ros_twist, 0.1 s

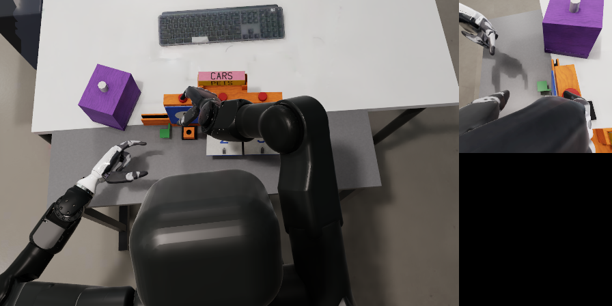R 479 101 198, -4 70 -71, 99 -7 -12, 67, tips -22 76 170, -24 156 176, -27 102 120, -46 104 116, -64 103 111. L 358 199 167, 8 -99 -14, 100 8 0, 70, tips -7 76 167, -7 159 176, 7 100 122, 26 105 118, 44 108 116. Camera 55 -34 1146, 31 1 -95, -2 -100 -2

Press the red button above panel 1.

right_twist: {linear: {x: 0.003, y: 0.015, z: -0.011}, angular: {x: 0.02, y: -0.05, z: -0.01}}
right_gripper: {position: 0.073}
right_thumb: {thumb_x: 0.000, thumb_y: 0.000, thumb_z: 0.000}
right_index: {index_x: 0.000, index_y: 0.000, index_z: 0.000}
right_middle: {middle_x: 0.000, middle_y: 0.000, middle_z: 0.000}
right_ring: {ring_x: 0.000, ring_y: 0.000, ring_z: 0.000}
right_little: {little_x: 0.000, little_y: 0.000, little_z: 0.000}
left_twist: {linear: {x: 0.000, y: 0.000, z: 0.000}, angular: {x: 0.00, y: 0.00, z: 0.00}}
left_gripper: {position: 0.075}
left_thumb: {thumb_x: 0.000, thumb_y: 0.000, thumb_z: 0.000}
left_index: {index_x: 0.000, index_y: 0.000, index_z: 0.000}
left_middle: {middle_x: 0.000, middle_y: 0.000, middle_z: 0.000}
left_ring: {ring_x: 0.000, ring_y: 0.000, ring_z: 0.000}
left_little: {little_x: 0.000, little_y: 0.000, little_z: 0.000}
